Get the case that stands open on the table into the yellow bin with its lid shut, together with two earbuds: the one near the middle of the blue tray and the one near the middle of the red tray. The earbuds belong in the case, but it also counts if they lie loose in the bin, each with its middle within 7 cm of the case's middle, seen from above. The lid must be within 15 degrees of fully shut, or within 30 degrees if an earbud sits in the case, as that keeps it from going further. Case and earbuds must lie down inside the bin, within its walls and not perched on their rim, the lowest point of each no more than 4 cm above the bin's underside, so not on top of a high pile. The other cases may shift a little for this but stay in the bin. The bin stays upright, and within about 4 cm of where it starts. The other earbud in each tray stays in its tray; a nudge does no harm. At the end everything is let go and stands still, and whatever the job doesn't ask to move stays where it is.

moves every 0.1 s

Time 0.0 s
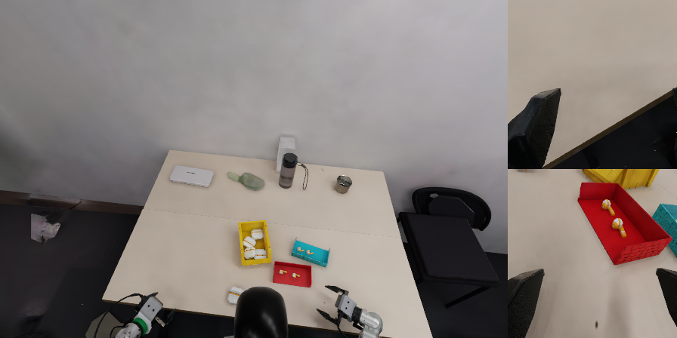C549 R572757320420533550545480587082e582732262 L433758318540552575581518445082e442726246

R497500503499498496490
R494500506497496491490
R490500511496493485485
R488500513495491482490e515480509
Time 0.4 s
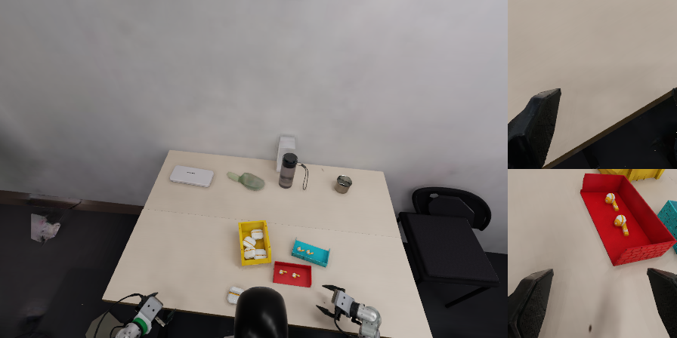C549 R570757323422545544538478590067e583730263 L433758318540552575581518445082e442726246

R487500514495490481485e516477513
R486501514494490481490
R485501514494491482485
R487501514494492481490
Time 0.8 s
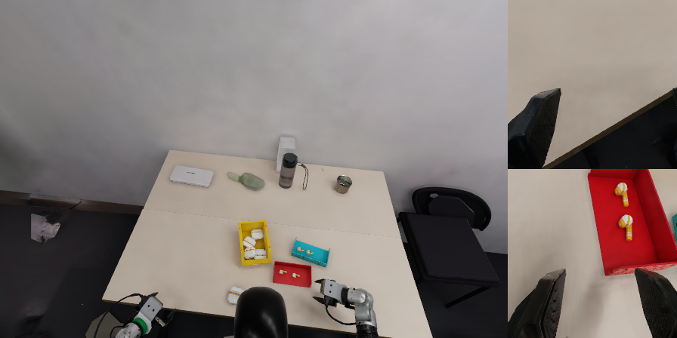C549 R566756328430564531522478595048e588723269 L433758318540552575581518445082e442726246

R488501514494492481485
R488502514494491481490
R490502513494491480485
R491503511493491480489
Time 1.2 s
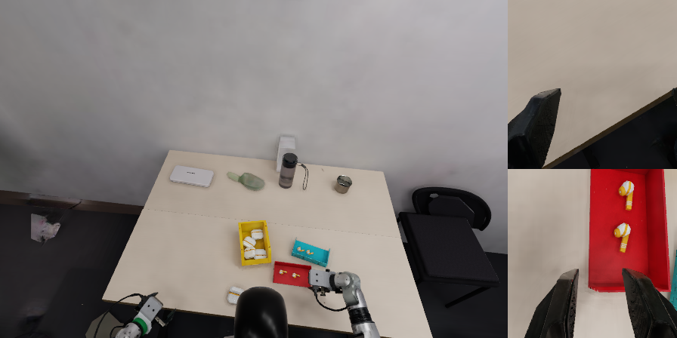C549 R561755334443580519506481598030e588719279 L433758318540552575581518445082e442726246

R491503511493492479494e496486532
R491503511493492479500e493486533
R492504510493492479500
R492505510493492481500
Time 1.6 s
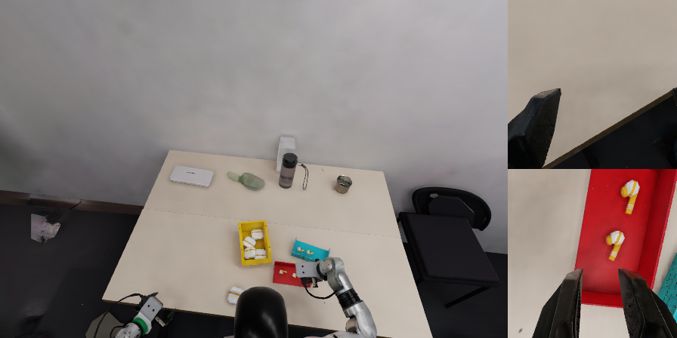C549 R557755338462592507490489599026e586715290 L433758318540552575581518445082e442726246

R496504507495495486500
R500503507496497487500e491489519
R499500508497497489500e492486518
R497499509498496490500
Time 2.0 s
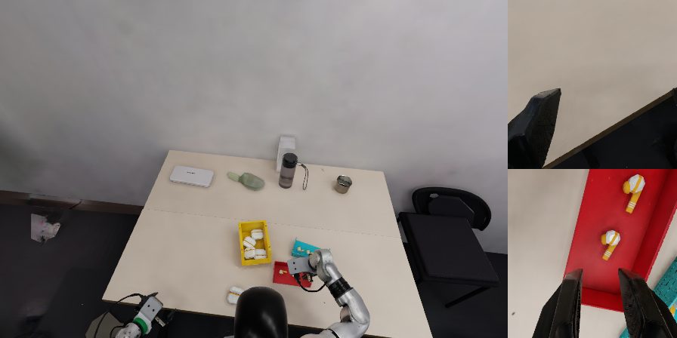C549 R556756341477597500483496598026e582712298 L433758318540552575581518445082e442726246

R496501507497497492500
R496499508498497492500
R497497510499497491500
R497496510499497490500e489485516
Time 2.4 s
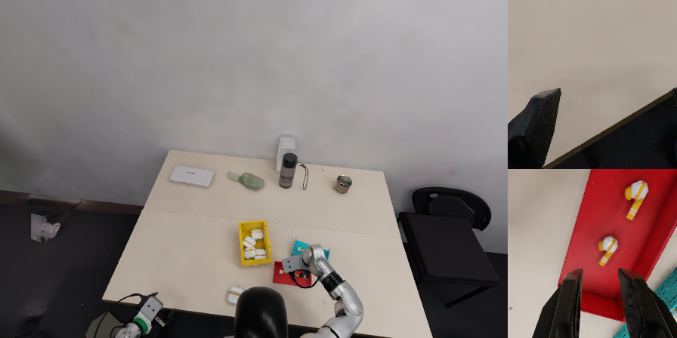C549 R554756342486599495477502597026e579711302 L433758318540552575581518445082e442726246

R499496508500498493500e493486511
R500498504500500497500
hold
R499497504
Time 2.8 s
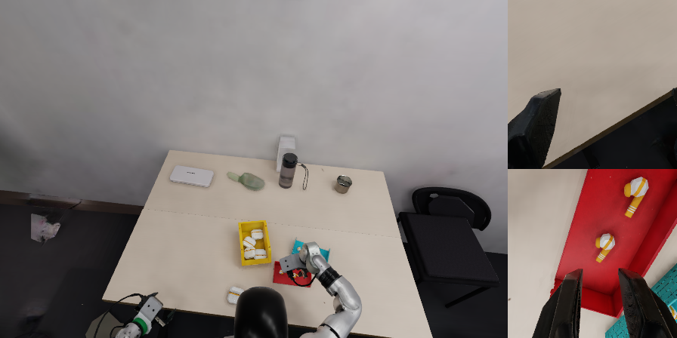C549 R554756343491599493476504597026e577709305 L433758318540552575581518445082e442726246

R499496504
R499496504
R499496504
R499496504
R499497503
R499498502
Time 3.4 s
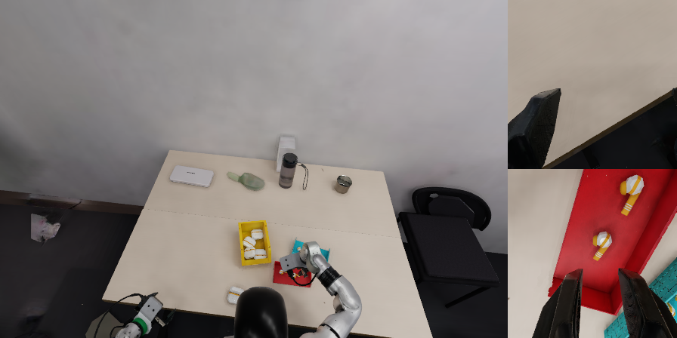C549 R554756344490599494477503597026e577708305 L433758318540552575581518445082e442726246

R499498501
hold
hold
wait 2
R497510501500498500500
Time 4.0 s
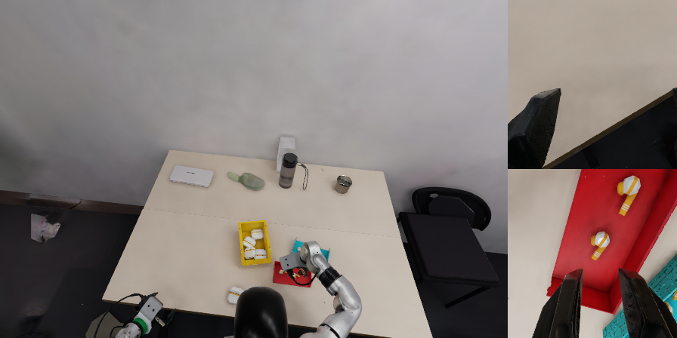C549 R553755344490599495477503597026e577709305 L433758318540552575581518445082e442726246

R495519502500495500500
R495527500500496499500
R499530498499497498500
R501526498e497504501
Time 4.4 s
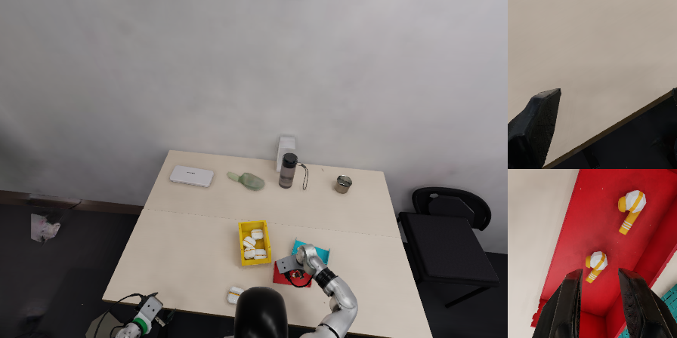C549 R551763345489599495473502596026e576712306 L433758318540552575581518445082e442726246

R501521498e497501502
R501515496
R500512497
R500507497
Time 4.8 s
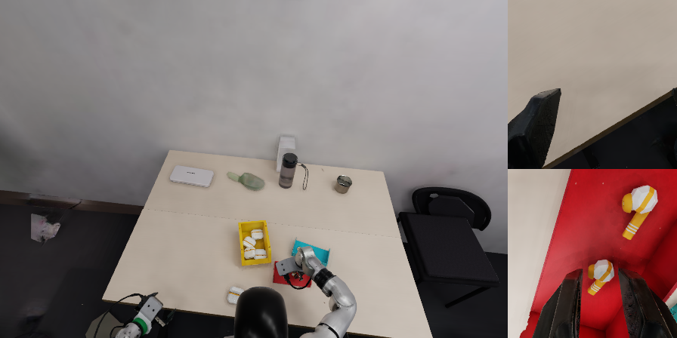C549 R551767345490599495473502596026e575712306 L433758318540552575581518445082e442726246

R500505497
R501504497499500500485
R501505497499500500485
R501505496498500500491
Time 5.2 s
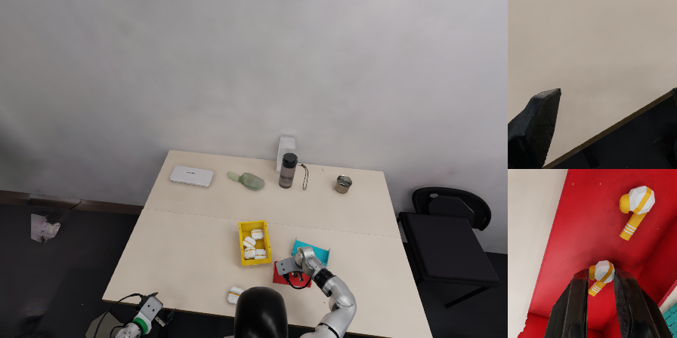C549 R551767345490599496473501596018e575712306 L433758318540552575581518445082e442726246

R501505496498500499494
R501504496498500499494
R501504496499500499494
R501500497499500500504
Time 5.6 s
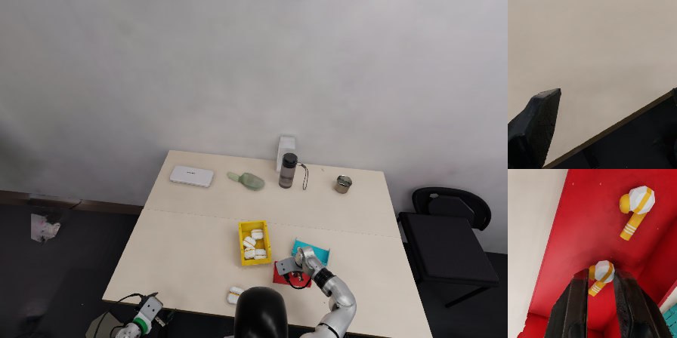C549 R551767345490599496473501596018e575712306 L433758318540552575581518445082e442726246

R502497497
R503488497
R503480498
R500467502
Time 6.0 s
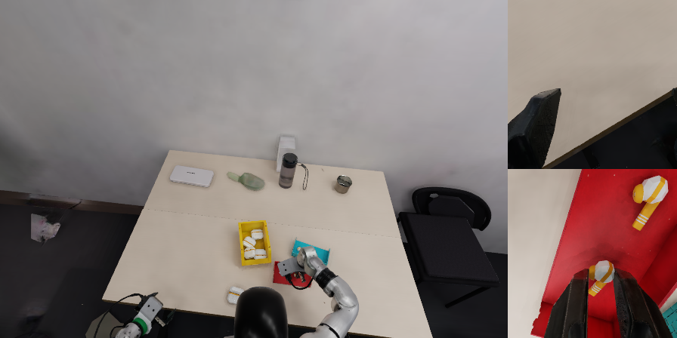C549 R553764343491599493474504596018e576710306 L433758318540552575581518445082e442726246

R498457504
R497467504e502478502
R497482502e501486501
R498495500
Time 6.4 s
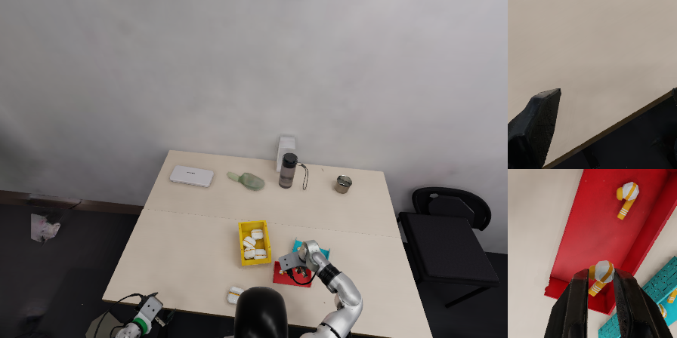C549 R553755344490599494473503596018e577704306 L433758318540552575581518445082e442726246

R499498501
R499497502
R499497502
R499497502
R499497502
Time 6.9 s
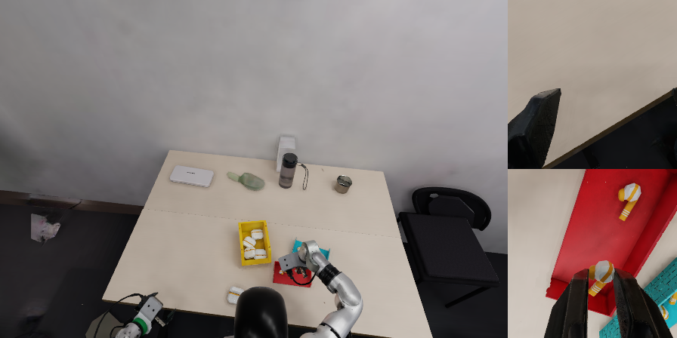C549 R553755344490599494474503596018e577704306 L433758318540552575581518445082e442726246

R499497502
R499498502
hold
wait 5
R490492507502499500500
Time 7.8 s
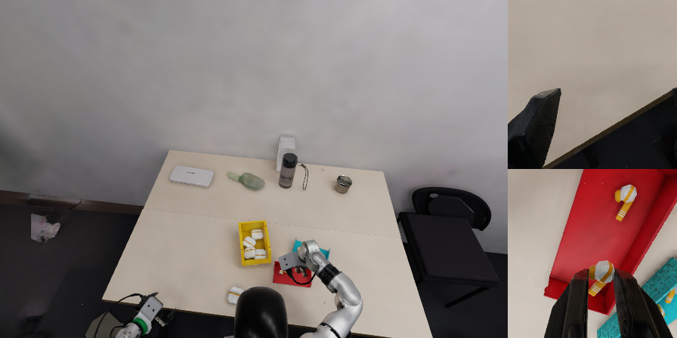C549 R552754345490599495473502596018e576704307 L433758318540552575581518445082e442726246

R479484514505499500500
R468475523508500499500
R463470527509502499500
R461467530510502499500
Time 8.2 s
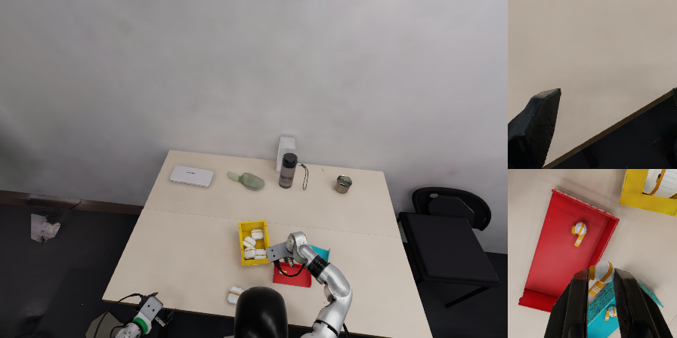C549 R538744352488599504470493595018e568700312 L433758318540552575581518445082e442726246

R462468531510502499500e461478517
R463468532510502499500e456476514
R463470531509503499500
R467480527507503499500
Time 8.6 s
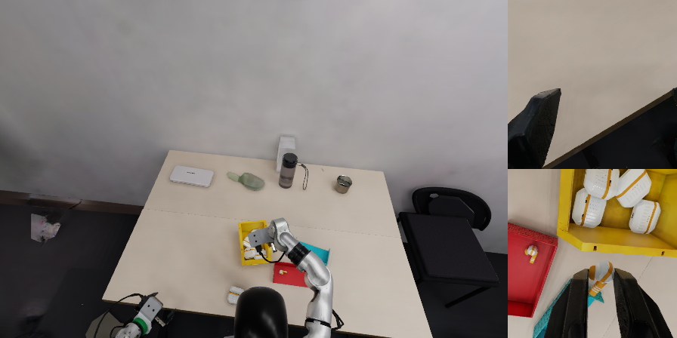C549 R522732363488598517470481594018e552693317 L433758318540552575581518445082e442726246

R472485526508503499500
R479489524508503499500
R490508519507502498500
R500526513506502498500
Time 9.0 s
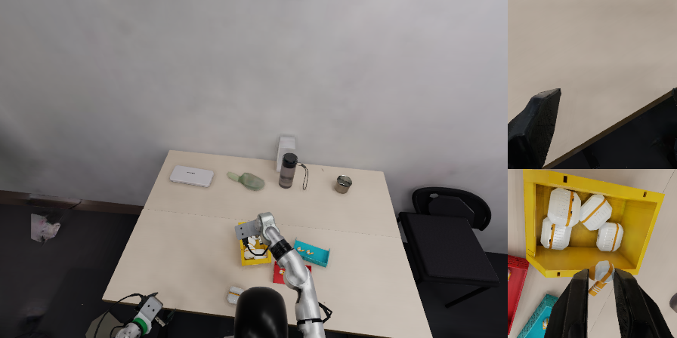C549 R513732370487596524472474592018e539693318 L433758318540552575581518445082e442726246

R506525508504502497500
R504528504503500497500
R504532503503500497500
R504527502502500497500
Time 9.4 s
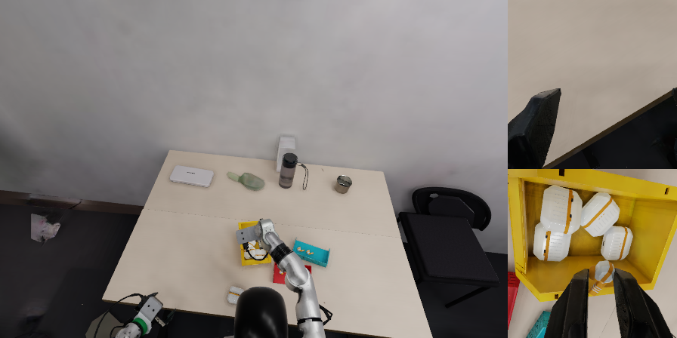C549 R513742370486596525473472592018e540699318 L433758318540552575581518445082e442726246

R504522503503500497500
R504522503503500497500
R505526502503500496500
R504518501502499496500
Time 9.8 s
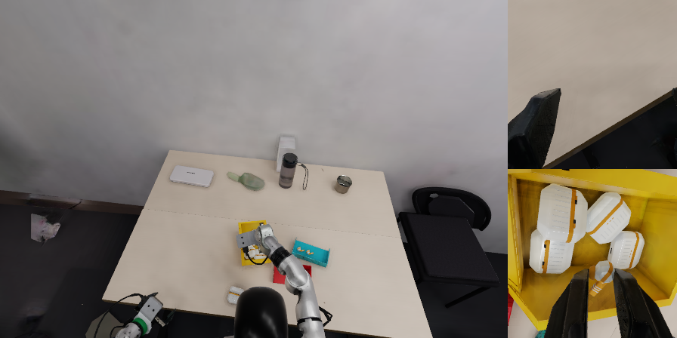C549 R513749371487595527474470592018e541703318 L433758318540552575581518445082e442726246

R504514501502499497500
R504513501502499497500
R504514501502500497500
R504512502502500497500
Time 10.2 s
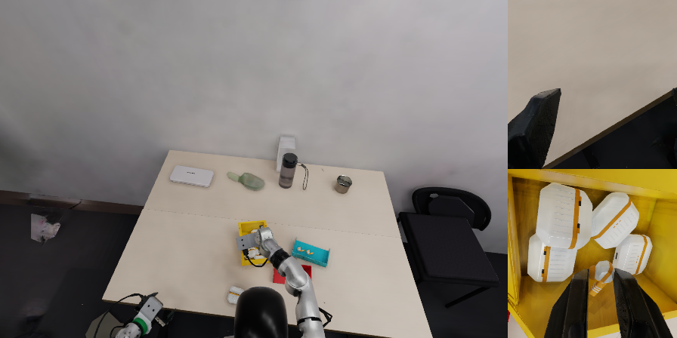C549 R513753371487595528474469591018e541705318 L433758318540552575581518445082e442726246

R503511501501499497500
R504511501501499497500
R505511502501499497500
R505510501502499497500
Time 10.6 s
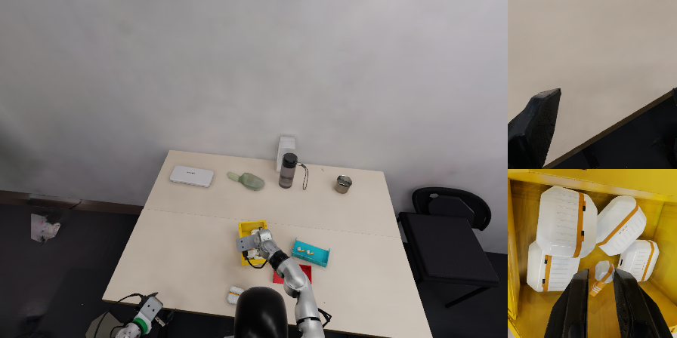C549 R513756371487595528474469591018e540707318 L433758318540552575581518445082e442726246

R505507501502500497514
R505504501501500497509
R504503501501499497505
R504503501501499497500
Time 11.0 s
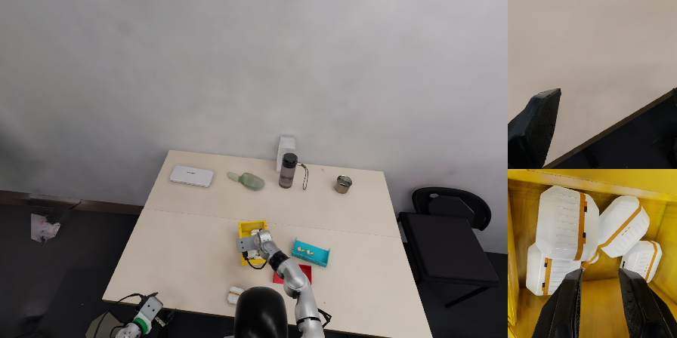C549 R513757371487595529474468591027e540707318 L433758318540552575581518445082e442726246

R505502501501499497500
R505502501501500497500
R503502501
R502501500
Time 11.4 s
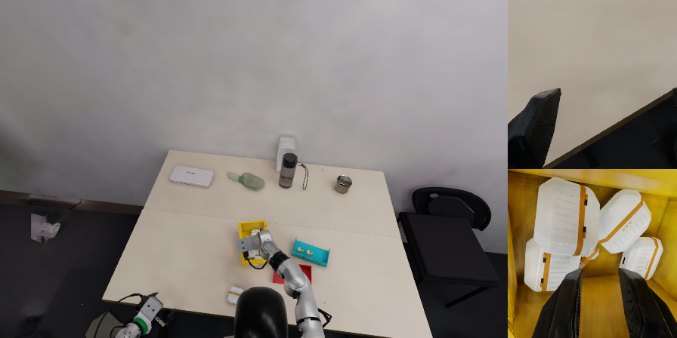C549 R514757371489595530473468591027e540707318 L433758318540552575581518445082e442726246

hold
hold
hold
hold
R501493498500501501500
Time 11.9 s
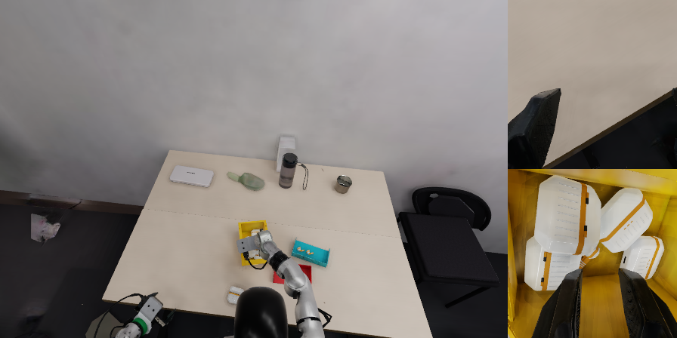C549 R514757371489595530473468591027e541707318 L433758318540552575581518445082e442726246

R502486495499503502500
R504469489499508504500
R501455484498512507500
R509455483498516510500
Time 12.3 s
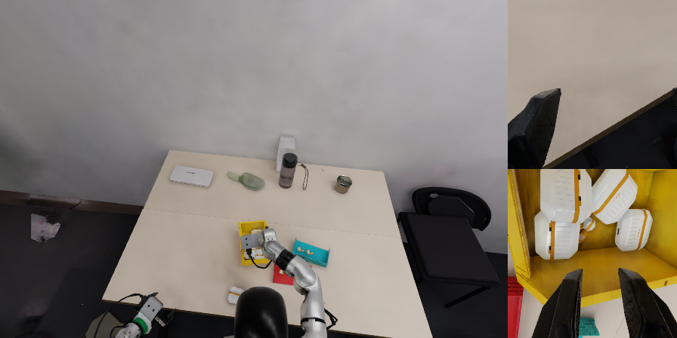C549 R518747369490594531484467593027e548702318 L433758318540552575581518445082e442726246

R515464483497517512500
R526477489497519513500
R529485493497518514500
R532492496497519514500
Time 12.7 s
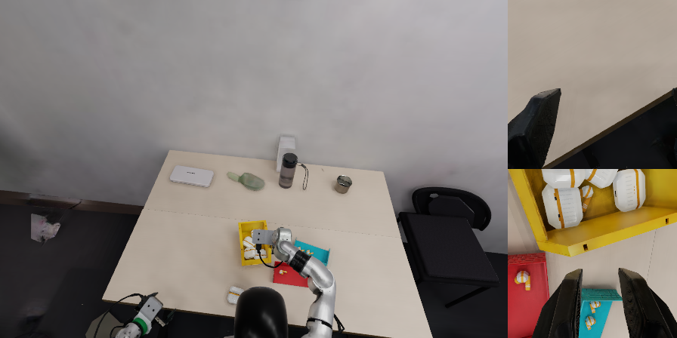C549 R530740365486594532511470595027e559700316 L433758318540552575581518445082e442726246

R533493498498519513500
R532495498499519513500
R532496499499519513500
R532500500499519514500
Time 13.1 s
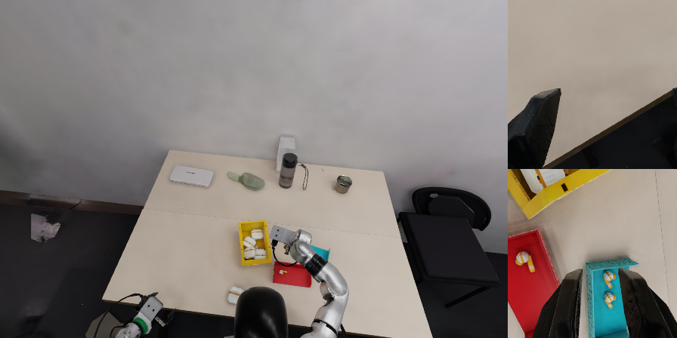C549 R543741364483593533537475589027e568702312 L433758318540552575581518445082e442726246

R531503501499519514500
R531508501499519513500
R531510502500519513500
R532512502500520513500
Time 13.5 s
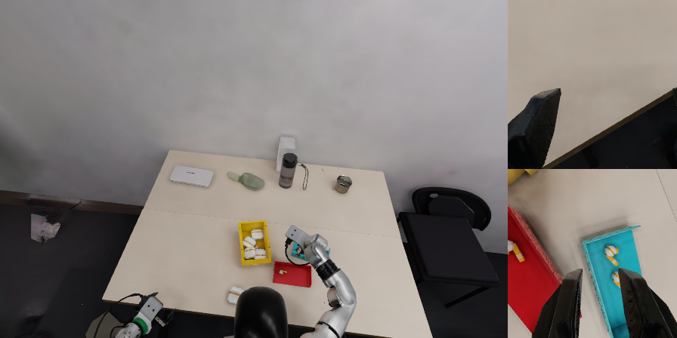C549 R555746363480591535559483579027e574706308 L433758318540552575581518445082e442726246

R531511502500519513500
R519505503501513510500
R516504504501511509500
R515504503501510508500
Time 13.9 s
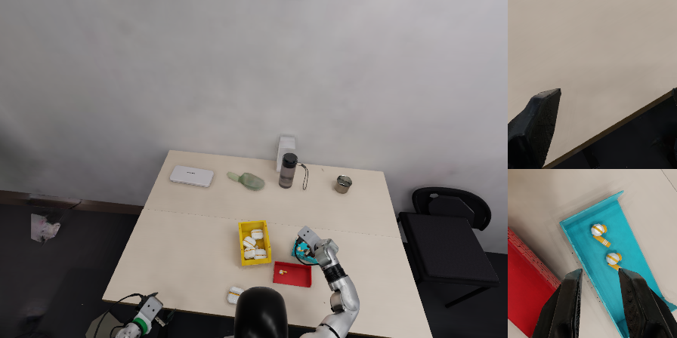C549 R564750363478590538573489567027e577709305 L433758318540552575581518445082e442726246

R517506502501510508500
R514504502501509507500
R508500503501506505500
R506499502501505504500
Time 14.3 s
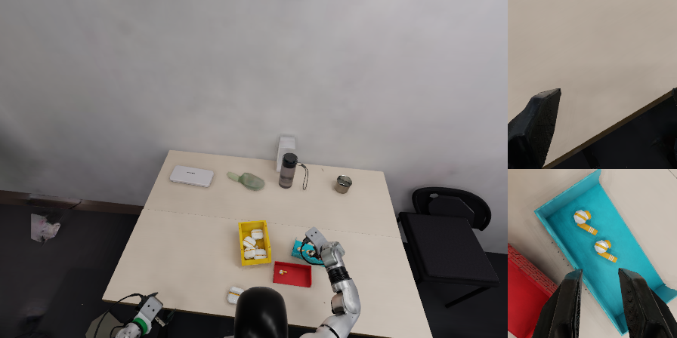C549 R569752363478589540580493560027e578711304 L433758318540552575581518445082e442726246

R505501501501504504500
R505501501501504505500
R506501502501504505500
R506501502501504505500
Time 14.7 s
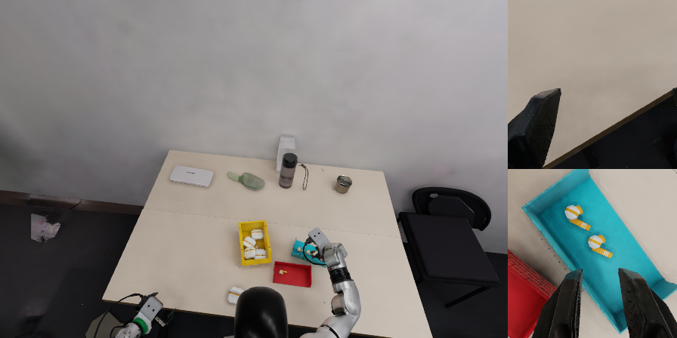C549 R571754363477588541583495556027e578711304 L433758318540552575581518445082e442726246

R506501501501504504500
R503500501501503504500
R500498501501502503500
R499498501
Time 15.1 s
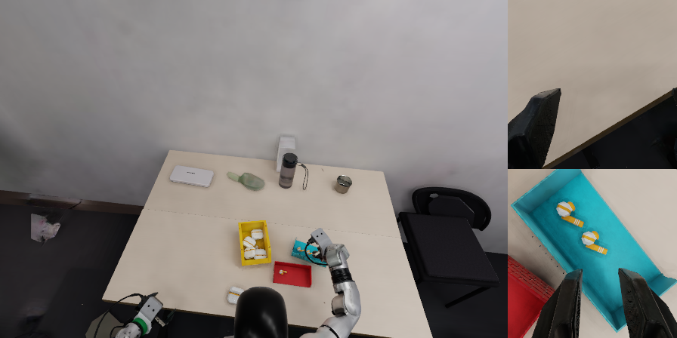C549 R573754363477588542585497553027e578712303 L433758318540552575581518445082e442726246

R498498501
R498498501
R498498501
R498498501
hold
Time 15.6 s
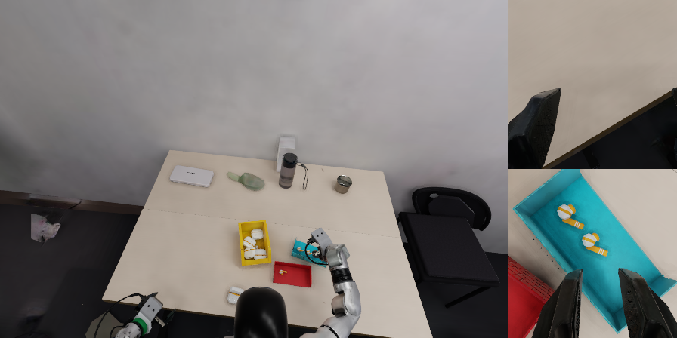C549 R572754363476587543585498553027e578712303 L433758318540552575581518445082e442726246

hold
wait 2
R499501501499497498500
R497502501498493496500
R496504502497490493500
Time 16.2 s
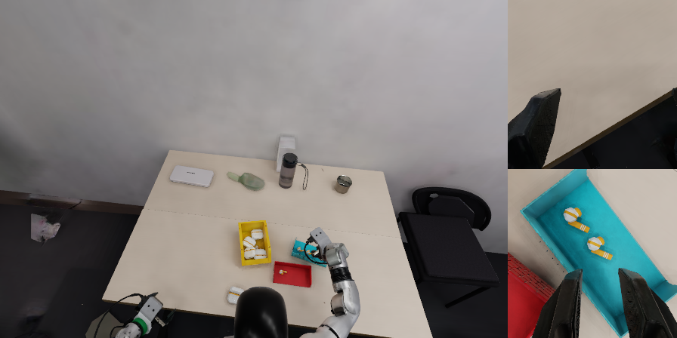C549 R571754364474588540582498557027e577711304 L433758318540552575581518445082e442726246

R498505502497490491500
R498513506498493492500
R497520508499495494500
R497524510499497496500
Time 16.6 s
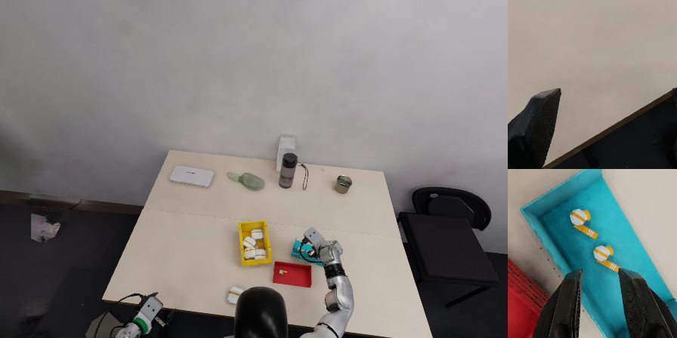C549 R568759366475590536577496564027e573712308 L433758318540552575581518445082e442726246

R499523511500499496500
R502519510501500497500
R504514507501500497500
R505509505501500497500
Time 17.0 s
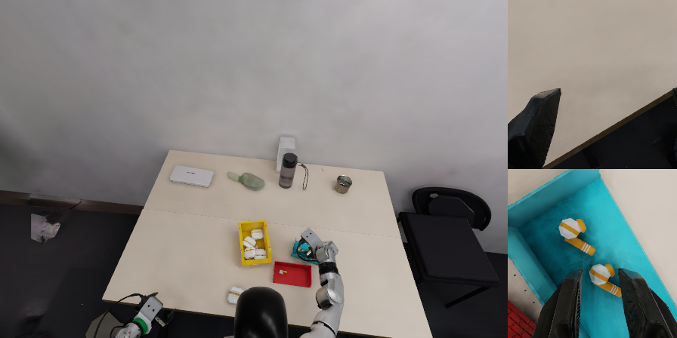C549 R567766368475590536577496563027e567714311 L433758318540552575581518445082e442726246

R503506504500499497500
R503503503500499496500
R503501501500499496500
R504500499500499497484
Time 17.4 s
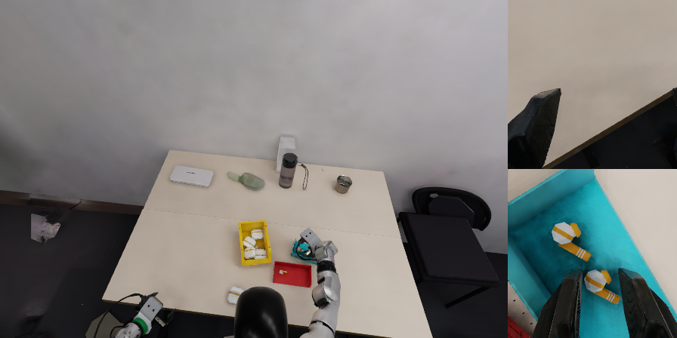C549 R567767369476590537577495563023e565714312 L433758318540552575581518445082e442726246

R503500499500499497484
R503500500499499497491
R502500500499499498493
R503501500499499498494
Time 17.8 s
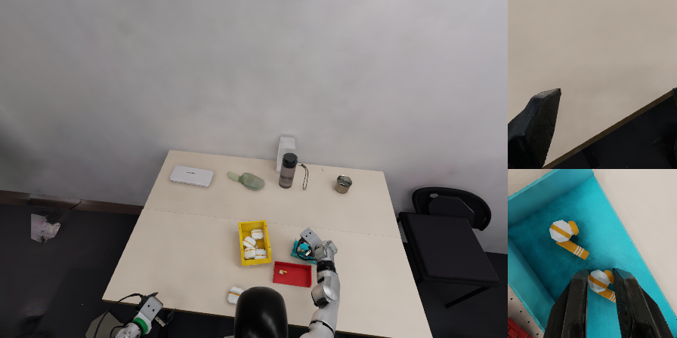C549 R568767370477590536577494563018e565714312 L433758318540552575581518445082e442726246

R501500499500499499494
R502497498e507501496
R500494497
R501487495
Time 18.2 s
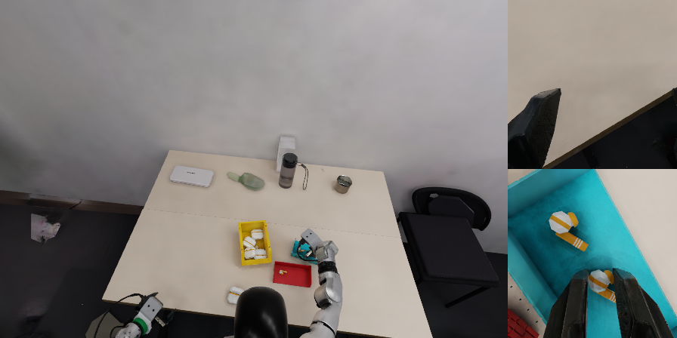C549 R569766368479591536576492564018e567713311 L433758318540552575581518445082e442726246

R502481494
R500470494
R496462496
R496472498
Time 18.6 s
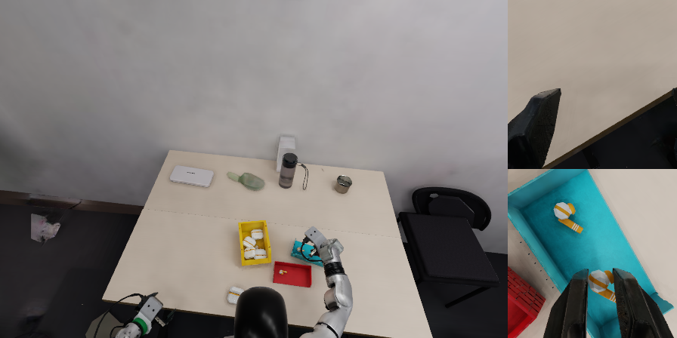C549 R571756366480591536576491564018e573711308 L433758318540552575581518445082e442726246

R495485500
R495497500
R497497501
R498497501
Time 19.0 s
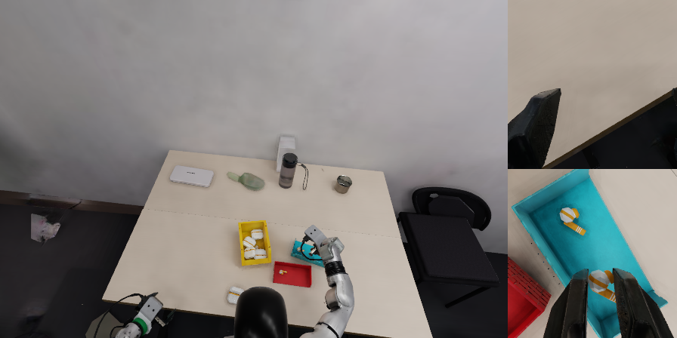C549 R570755366480591535576492564018e573710308 L433758318540552575581518445082e442726246

R497497502
R498497502
R499498502
R498499501
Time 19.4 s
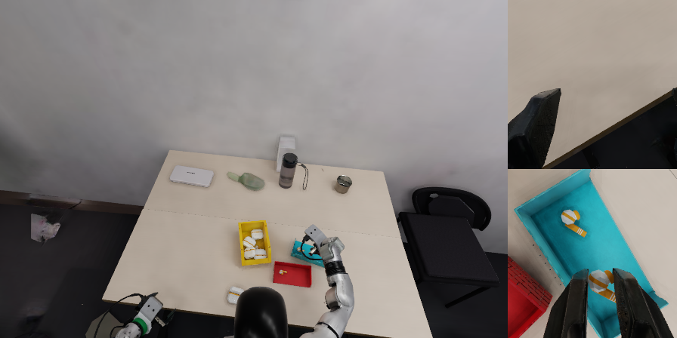C549 R570754366479591536576493564018e573709308 L433758318540552575581518445082e442726246

hold
hold
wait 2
R489496499500496497490
R478491499501492494490
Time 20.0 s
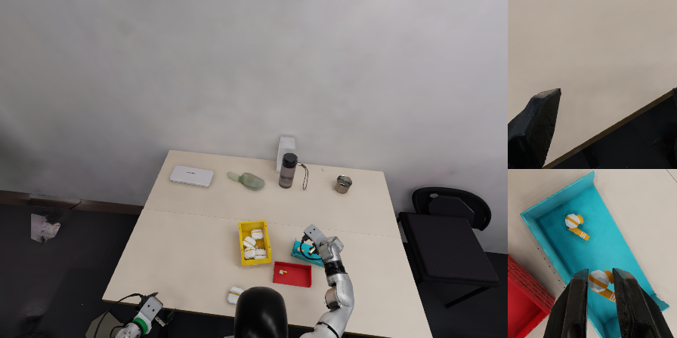C549 R567753366478591536575492566018e573709308 L433758318540552575581518445082e442726246

R467488498501488491504
R464487497501487490500
R471490497500489490500
R473490497500489490500
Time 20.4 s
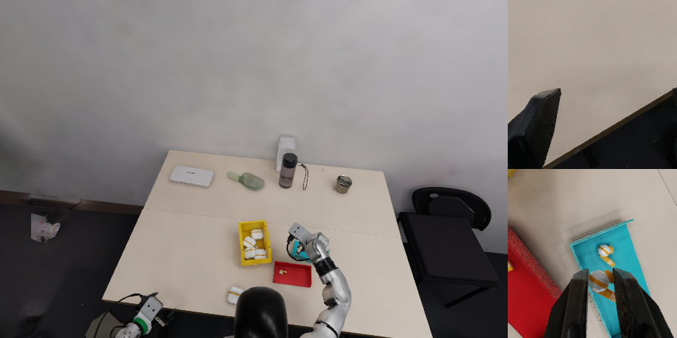C549 R555748366480592534563486576018e570707311 L433758318540552575581518445082e442726246

R470489496500488489500
R473490497501489490500
R473490497501489490500
R471489498501488490500
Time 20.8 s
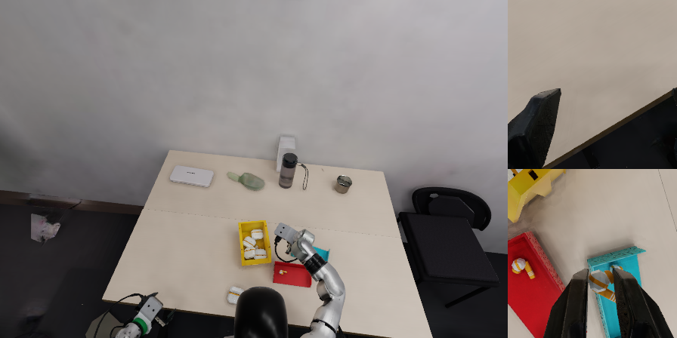C549 R543744365484594531549480585018e565704314 L433758318540552575581518445082e442726246

R473490498501489490500
R474491498501489490500
R472489498501489489500
R474489499502490490500
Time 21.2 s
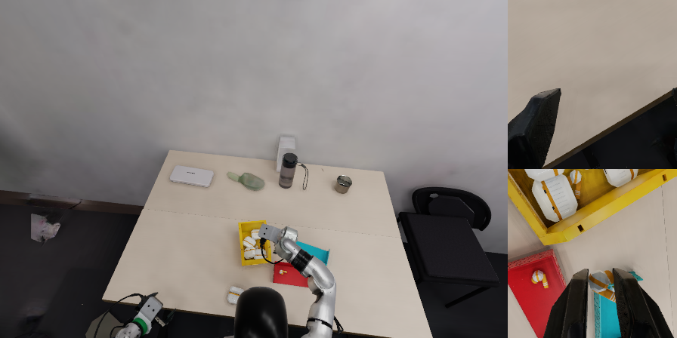C549 R531739364488595530532475591018e557699317 L433758318540552575581518445082e442726246

R475490500501490490500
R474489501501490490500
R476489501502490491500
R477498503502490490500
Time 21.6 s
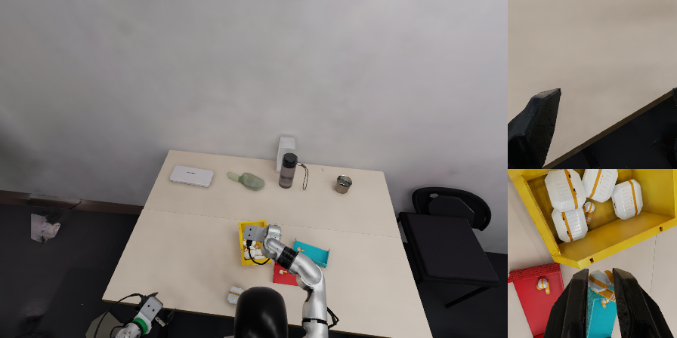C549 R520735364493595529517472595018e548696318 L433758318540552575581518445082e442726246

R475506505502488489500
R481520508502489490500
R496529511503494492500
R506523511503498495500
